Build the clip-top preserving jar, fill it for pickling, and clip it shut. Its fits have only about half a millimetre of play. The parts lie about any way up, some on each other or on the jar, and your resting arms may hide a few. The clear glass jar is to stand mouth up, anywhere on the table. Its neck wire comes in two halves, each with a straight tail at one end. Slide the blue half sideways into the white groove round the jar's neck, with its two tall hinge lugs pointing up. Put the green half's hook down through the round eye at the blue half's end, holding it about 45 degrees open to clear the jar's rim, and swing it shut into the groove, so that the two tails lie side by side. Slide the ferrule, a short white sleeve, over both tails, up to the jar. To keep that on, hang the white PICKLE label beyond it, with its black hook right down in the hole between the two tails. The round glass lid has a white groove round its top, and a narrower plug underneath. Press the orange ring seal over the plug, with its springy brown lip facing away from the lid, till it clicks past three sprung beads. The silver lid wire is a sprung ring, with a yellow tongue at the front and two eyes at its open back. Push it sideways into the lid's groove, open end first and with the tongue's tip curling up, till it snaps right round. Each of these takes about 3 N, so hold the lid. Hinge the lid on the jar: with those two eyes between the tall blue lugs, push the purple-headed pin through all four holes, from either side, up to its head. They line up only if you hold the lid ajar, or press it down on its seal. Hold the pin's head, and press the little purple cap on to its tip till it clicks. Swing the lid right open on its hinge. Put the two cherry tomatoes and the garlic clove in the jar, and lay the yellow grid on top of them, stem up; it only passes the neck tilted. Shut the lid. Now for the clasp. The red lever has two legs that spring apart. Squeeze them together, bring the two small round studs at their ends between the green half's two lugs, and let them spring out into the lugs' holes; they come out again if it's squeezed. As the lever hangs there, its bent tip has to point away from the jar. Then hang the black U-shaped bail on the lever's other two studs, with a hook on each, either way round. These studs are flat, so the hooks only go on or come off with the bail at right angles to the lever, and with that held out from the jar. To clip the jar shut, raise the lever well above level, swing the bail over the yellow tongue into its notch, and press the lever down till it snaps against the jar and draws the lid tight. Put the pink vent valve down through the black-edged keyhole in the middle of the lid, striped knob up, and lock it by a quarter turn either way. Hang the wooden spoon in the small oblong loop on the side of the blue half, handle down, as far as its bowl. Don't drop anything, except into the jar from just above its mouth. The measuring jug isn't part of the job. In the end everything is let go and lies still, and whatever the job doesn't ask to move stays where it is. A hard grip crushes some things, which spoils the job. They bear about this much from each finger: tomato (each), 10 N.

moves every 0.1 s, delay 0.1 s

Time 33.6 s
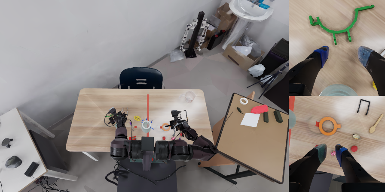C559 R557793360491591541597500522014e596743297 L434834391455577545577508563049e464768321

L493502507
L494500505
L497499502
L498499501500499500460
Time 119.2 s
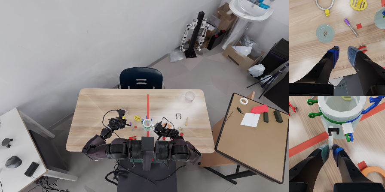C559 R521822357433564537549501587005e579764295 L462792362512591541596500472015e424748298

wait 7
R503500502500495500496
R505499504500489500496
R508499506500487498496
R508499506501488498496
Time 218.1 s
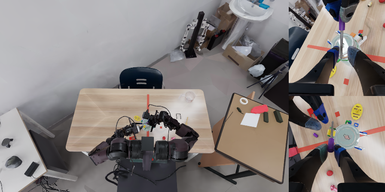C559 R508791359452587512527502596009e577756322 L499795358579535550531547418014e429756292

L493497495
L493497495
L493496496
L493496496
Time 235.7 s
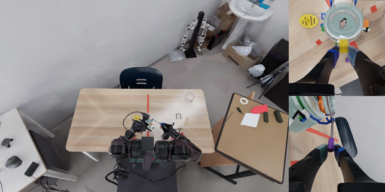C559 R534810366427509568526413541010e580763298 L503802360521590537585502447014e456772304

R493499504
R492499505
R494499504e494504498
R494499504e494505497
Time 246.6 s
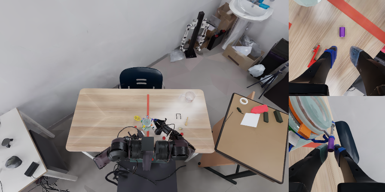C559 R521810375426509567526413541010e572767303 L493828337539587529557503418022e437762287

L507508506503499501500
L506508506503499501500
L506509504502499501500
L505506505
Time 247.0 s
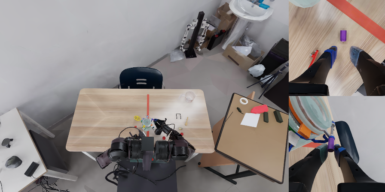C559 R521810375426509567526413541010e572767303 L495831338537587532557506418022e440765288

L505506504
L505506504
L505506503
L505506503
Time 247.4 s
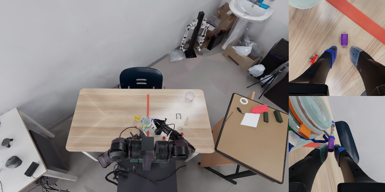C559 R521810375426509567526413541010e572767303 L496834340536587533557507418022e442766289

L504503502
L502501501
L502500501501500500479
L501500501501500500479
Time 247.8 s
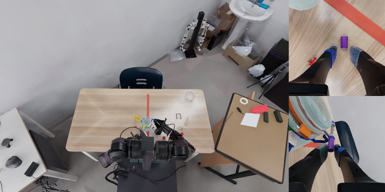C559 R521810375426509567526413541010e572767303 L497835340536587533557507418011e443767289

L502500500500499500490
L501500500500499500490
L501500500500500499490
hold
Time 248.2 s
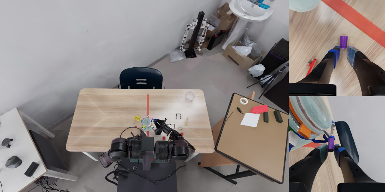C559 R521810375426509567526413541010e572767303 L497835340537587534557508418011e443767289

hold
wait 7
L497484501
L494468501
L492462512505506500490
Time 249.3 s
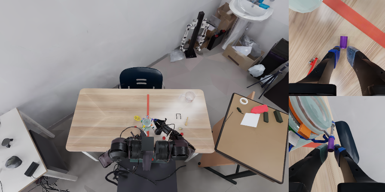C559 R521810375426509567526413541010e572767303 L497829341537586534558508419011e440765290

L489468517508513500490
L485473525509515501490
L485471533511515501490
L487471536512515500490
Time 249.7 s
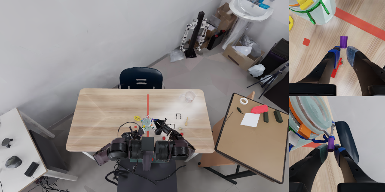C559 R521810375426509567526413541010e572767303 L493819348544583533540515409011e434760294

L487470536512514500490
L486471535511514500490
L485472535511514501490
L486475536511514501490e488481527
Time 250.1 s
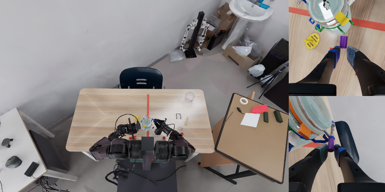C559 R521810375426509567526413541010e572767303 L490808359554577533519527406011e430755301

L489477536511514501490e491481528
L494488535511516503490
L501496535511517502490
L510505531508518501490
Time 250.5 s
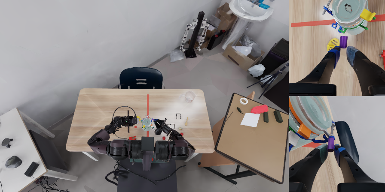C559 R521810375426509567526413541010e572767303 L487804371560574530497539408011e429751312

L515506531508519501490e517494541
L516507532509519501490e520490543
L513504531509517502490
L510501524507511502490
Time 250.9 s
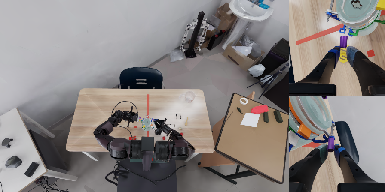C559 R521810375426509567526413541010e572767303 L491809381566572520474547415011e436750325

L511500518505509501490
L510502515504509500490
L508503514504509500490
L508502512504507500490
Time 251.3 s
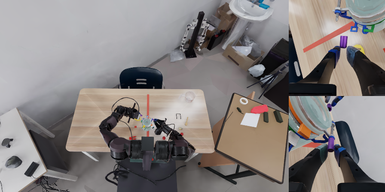C559 R521810375426509567526413541010e572767303 L494810386568572516465551422011e442749332

L507502510503506501490
L506501507502504501490
L507499503
L508498499
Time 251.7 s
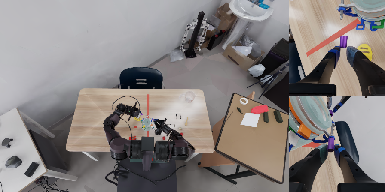C559 R521810375426509567526413541009e572767303 L496811389568572514460552424011e447749336

L508499497e501507495
L507500497e501508495
L504502497
L503502497
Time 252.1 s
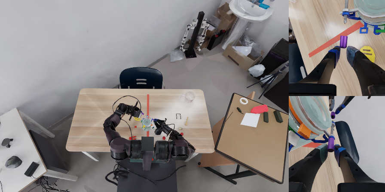C559 R521810375426509567526413541009e572767303 L497811388568572514460553425011e447750335

L503500499
L502500500
L502500499
hold
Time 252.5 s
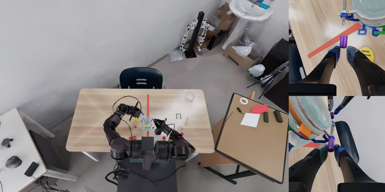C559 R521810375426509567526413541009e572767303 L498811388568572514460553425011e447750335

hold
hold
hold
L502499500501499501490
L505497499501499502490
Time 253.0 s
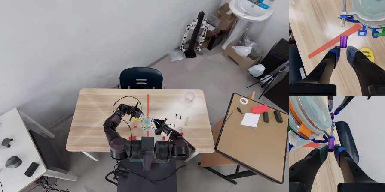C559 R521810375426509567526413541009e572767303 L498811388567572515460553425011e447751334

L507497496
L505499496
L505500496
L503500498
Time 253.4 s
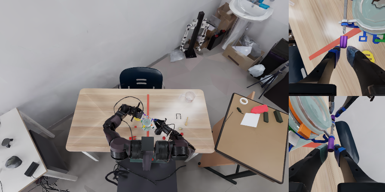C559 R521810375426509567526413541009e572767303 L501810387566573515458553426011e447751334

hold
hold
hold
hold
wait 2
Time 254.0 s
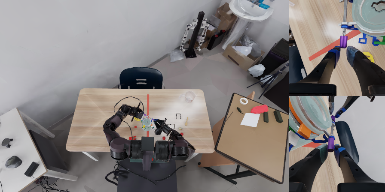C559 R521810375426509567526413541009e572767303 L501810387567573515459553426011e446752333

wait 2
L499499500501499500490
L499499499502498500490
L500499498
L502500497
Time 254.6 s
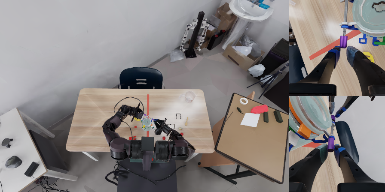C559 R521810375426509567526413541009e572767303 L501810386566573517460554426011e446752333

L504500498
L504500498
L505500497
L506500496
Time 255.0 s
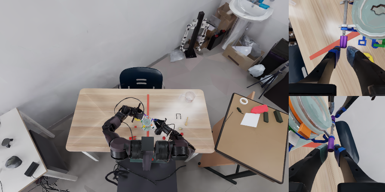C559 R521810375426509567526413541009e572767303 L502810386566573518461554426011e445752332

L506500496
L505500497e498497502
L504500497e498496502
L502500498
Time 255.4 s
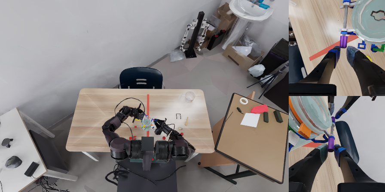C559 R521810375426509567526413541009e572767303 L504810385567572518461554425011e445752332

hold
hold
R498500501 L503500499
R497500502 L504500498
R495500503 L505500497
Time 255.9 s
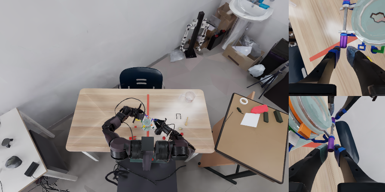C559 R521810375426509567526413541009e572767303 L504810385566573519461554426011e445752332

R493499504 L506500496
R493499503 L505499496
R494499502 L505499495
R494499501 L506500494
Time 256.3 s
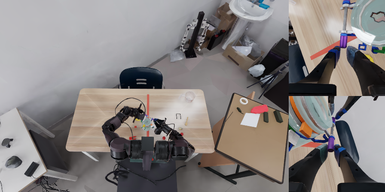C559 R521810376427510567526413541009e572767304 L503810386564574520461555426011e445752332

R494499501 L506500494
R494499501 L506500494
R494498501 L506499495
R494498501 L506499495
R495499501 L505499495
R495499501 L506499495
R495499501 L505500495
R495499501 L505500495
R495499501 L505499495
R495499501 L505500495
R495499501 L505500496
R495499501 L505500496
R497499501 L503500497499501499490
R498500500 L501500499500500500490
R498500500500500500514 L502500499500500500514
R498499501500500500512 L502500498500500500508
R498499500500499500509 L501500499500500500505
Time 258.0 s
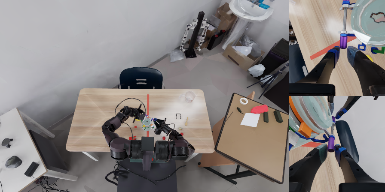C559 R521810376427510568526413541019e572767304 L505810384566573519461554426020e445752332

R497499500 L496501504
R498499500 L495500505
R498499500 L495501505
L495500505
L496500504
L498500503
L499500502
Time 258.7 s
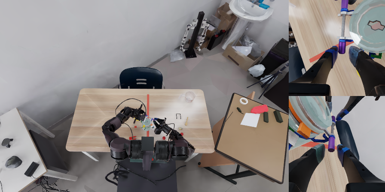C559 R521810376427510567526413541020e572767304 L505810384566573519461554426019e444752331

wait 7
R505500496 L495496499
R509499492 L491492498
R520498484 L484485497
R530500477 L480481496
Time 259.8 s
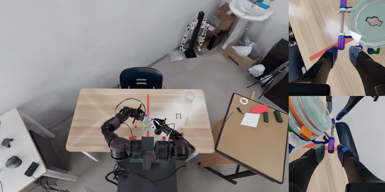C559 R522809373425509566526413541020e574766302 L502808383565574519460554426019e442751330

R531500478 L481483496
R519501487494501501540 L484488495497493498500
R508500496488500504540 L487491493494485497500e483494487
R500499499484500506540 L487495490493482497500e483494485
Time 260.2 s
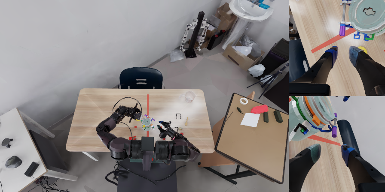C559 R529809367425513564528417549053e579763298 L496801383564573525470553421019e436749326

R497499499483500506537 L485499487492483499500
R496499499482499506525 L485498488492482498500
R496500498481498506511 L487497488492482497500
R496500499482499505500 L486499487492482497500e486490487
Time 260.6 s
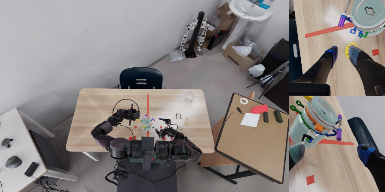C559 R526810366422522558533436570089e581762298 L490800380558575533493545411019e430747321

R495499500482499506500 L487498487493482497500e486487489
R495499499482498506500 L484498487492483499500
R496499500482499505500 L486495490493482498500
R495498500482499505500 L486497488492482498500
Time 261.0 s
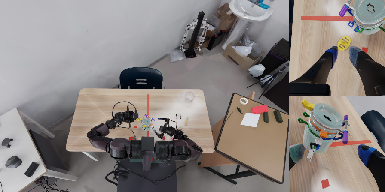C559 R523810365418530549536460584089e582761300 L484799377550576541519536409019e426744316

R494498500482499506500 L487497487492483498500
R495499501483499506500 L487497488493482498500
R496500501482499506500 L488497488493482497500
R498516502485499505500 L489498488493485498500
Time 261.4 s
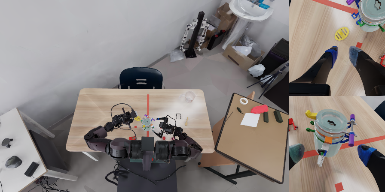C559 R520810364414534538535487593089e580762303 L479797373541579546544527414019e423742312

R500530503489500504500 L490498490494487498500
R500537500490500502500 L492498491495489498500
R500522500494500501500 L490498490494486498500
R501508502e499497511 L489497489493483498500
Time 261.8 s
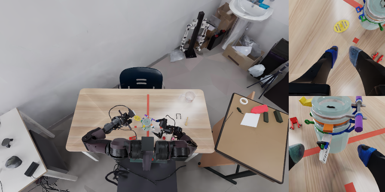C559 R520820364412534533535501594089e575764308 L475796371533581548561520423019e421740309

R501501502e504495508 L488497488492483498500
R503502500 L488497488492483497500
R506502502 L487496489493482498500
R505501502 L488496489493483498500
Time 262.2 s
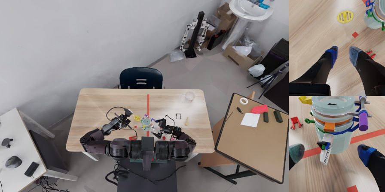C559 R519820364411534532534501594089e575764311 L469794368523585547580511441019e420738307

R504501501 L490497489493485498500
R502500500 L491497491494487498500
R501500500 L494498492496489498500
Re503496505 L497499495498494499500
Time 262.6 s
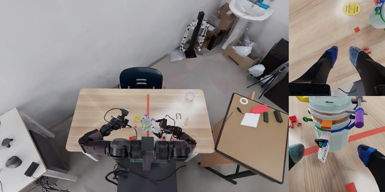C559 R520820364412534533535501594089e575763311 L465793365516588545591505458019e419736305

Re504495506 L497499494497495499500
L496498494496493499500
L495498494496492499500
L496498494497492498500
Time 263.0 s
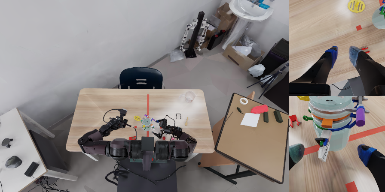C559 R520821364412535533535501594089e576762312 L463793363512590542594502467019e418735305

L497498496498494499500
L499499497
L501500498
L502500498
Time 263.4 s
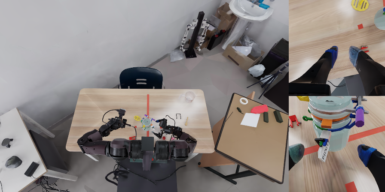C559 R520821364412535533535501594089e576762312 L462792363510591541596502472019e418734304

L502499499
L502499499
hold
hold
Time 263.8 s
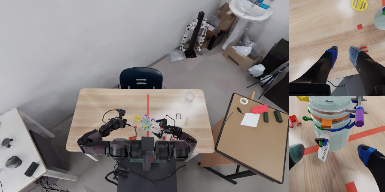C559 R520821364412535533535501594089e575762313 L462792363511590541596501472019e418734304

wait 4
R489504504
R480507507
R479505506
R482505504
R486507504
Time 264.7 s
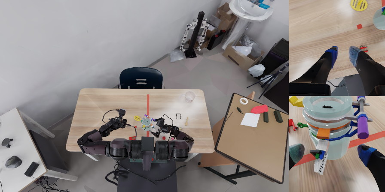C559 R514822367412534534536501593089e570764315 L462792362511591541596501472019e418734304

R485507504
R486505503
R489504502
R493502500
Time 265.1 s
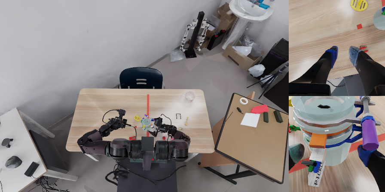C559 R510824369412534534536501593089e566765317 L462792362511591541596501472019e418734304

R493502500
R492503501
R490503501
R490503501
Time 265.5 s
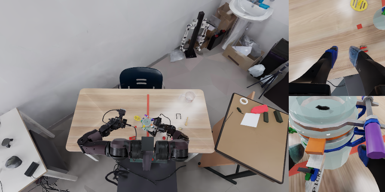C559 R508825369412534533536501593089e564765318 L462792362511591541596501472019e418734304

R493502500
R496501500
R497501499500500499460
R497501499500500499460
